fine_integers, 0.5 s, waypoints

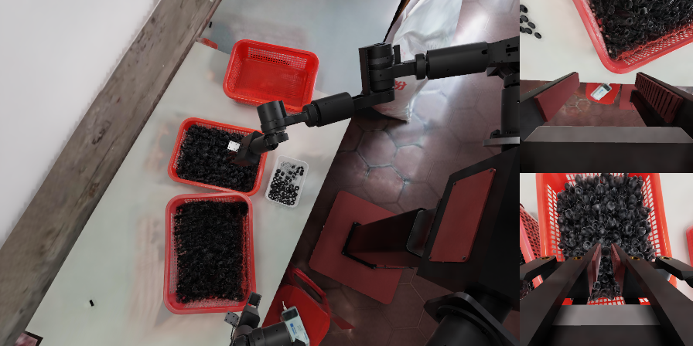R 660 23 118, 43 4 -90, 11 -99 1, 17. L 389 464 184, 4 -1 -100, 4 -100 2, 86. Camera 424 292 1245, 10 -22 -97, -91 -42 0
65998,2317,11789,-30411,-1680,-6927,1661,38854,46387,18431,31256,628,558,8560

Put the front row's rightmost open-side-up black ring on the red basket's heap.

66330,2462,11580,-30415,-1701,-6903,1157,38676,46532,18316,31257,635,544,8560
